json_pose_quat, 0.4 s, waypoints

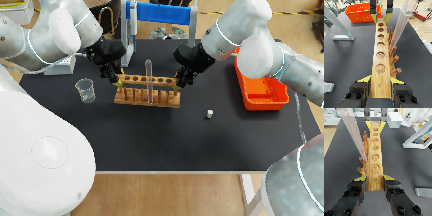R 743 -39 133, 6 53 -85, 99 -11 0, 35. L 765 161 127, -5 -42 -91, -99 11 0, 35. Camera 62 16 836, 63 0 -78, -1 -100 0
{"right": {"position": [0.743, -0.039, 0.133], "rotation": [0.186, -0.715, -0.642, -0.206], "gripper": 0.035}, "left": {"position": [0.765, 0.161, 0.127], "rotation": [0.160, 0.652, -0.727, 0.142], "gripper": 0.035}}

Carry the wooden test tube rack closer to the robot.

{"right": {"position": [0.715, -0.040, 0.129], "rotation": [0.186, -0.714, -0.643, -0.206], "gripper": 0.000}, "left": {"position": [0.738, 0.160, 0.124], "rotation": [0.161, 0.653, -0.726, 0.142], "gripper": 0.000}}
